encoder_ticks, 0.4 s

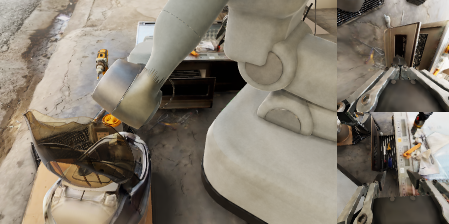R joints 17 -15 -98 135 55 -27 2, 242 -269 291, 37 29 -88, 62 -79 0, 59. L joints 45 -46 33 -106 -126 -6 -44, 361 31 159, 33 -41 -85, 52 -67 53, 0. Camera -210 729 795, 45 -62 -65, -81 -58 0
2243,1878,930,3582,2671,1741,2070,59,2559,1522,2426,838,617,1977,1552,0

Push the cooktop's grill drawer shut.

2243,1878,930,3582,2671,1742,2070,60,2523,1454,2430,886,621,1979,1520,0
